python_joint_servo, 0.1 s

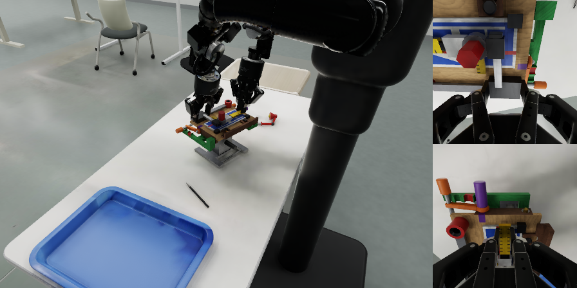R joints 93 1 -36 80 112 -32 1, 308 -2 161, 7 22 -97, -96 29 0, 17. L joints -94 3 34 -73 23 -20 25, 403 102 157, 24 -11 -97, 29 96 -3, 50. Camera -76 807 677, 41 -69 -60, -86 -52 1
right.servo_j([1.625, 0.020, -0.625, 1.398, 1.963, -0.555, 0.026])
right.gripper.move(0.017)
left.servo_j([-1.647, 0.056, 0.587, -1.266, 0.399, -0.349, 0.430])
left.gripper.move(0.050)

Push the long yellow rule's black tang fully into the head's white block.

right.servo_j([1.634, 0.043, -0.620, 1.371, 1.976, -0.560, 0.015])
right.gripper.move(0.000)
left.gripper.move(0.038)
